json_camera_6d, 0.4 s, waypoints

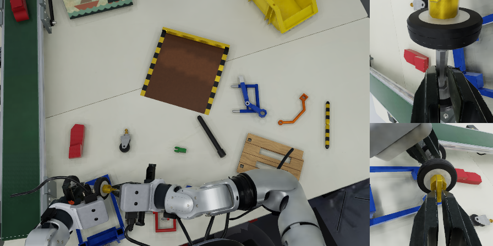R -140 136 837, -89 -4 45, 7 -100 4, 4. L -217 138 861, 16 -42 89, 17 90 40, 10. Camera 947, 0 -34 -94
{"right": {"position": [-0.140, 0.136, 0.837], "rotation": [-0.450, -0.066, -0.891, 0.068, -0.997, 0.039], "gripper": 0.004}, "left": {"position": [-0.217, 0.138, 0.861], "rotation": [0.973, -0.086, -0.214, 0.167, 0.902, 0.399], "gripper": 0.010}}

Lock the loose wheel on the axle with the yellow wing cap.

{"right": {"position": [-0.139, 0.134, 0.837], "rotation": [-0.437, 0.248, -0.865, -0.046, -0.966, -0.255], "gripper": 0.000}, "left": {"position": [-0.214, 0.136, 0.859], "rotation": [0.969, -0.070, -0.235, 0.163, 0.899, 0.406], "gripper": 0.000}}
